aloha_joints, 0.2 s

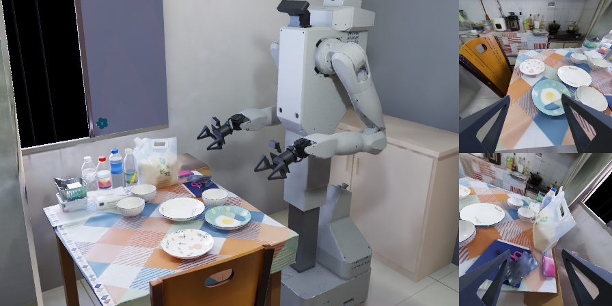R joints 31 -14 1 125 6 -26 -2, 448 -262 210, 93 -3 -37, 9 -95 31, 89. L joints -30 4 2 -126 4 27 0, 452 240 226, 94 -1 -35, -2 -100 -1, 89. Torso joints -205. Base. Camera 1429 1558 911, -50 -80 -34, -85 53 0
[-0.524, 0.076, 0.034, -2.205, 0.068, 0.469, 0.002, 0.99, 0.539, -0.239, 0.010, 2.177, 0.099, -0.460, -0.040, 0.99, -0.205, 0.000, 0.000, 0.000]

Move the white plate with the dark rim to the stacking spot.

[-0.524, 0.076, 0.034, -2.205, 0.068, 0.469, 0.002, 0.99, 0.539, -0.238, 0.010, 2.177, 0.099, -0.460, -0.040, 0.99, -0.205, 0.010, 0.003, 0.000]
